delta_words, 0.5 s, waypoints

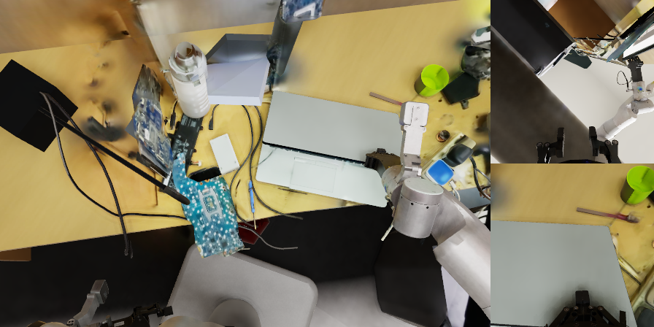R 295 869 233, 8 81 58, 99 0 -13, 0. L -170 948 -115, 95 19 23, -4 -67 74, 33. Camera 1000, 0 97 24, 100 0 0

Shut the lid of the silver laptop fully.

R left 6 down 61 near 28 tipnear 1 L right 0 open 1
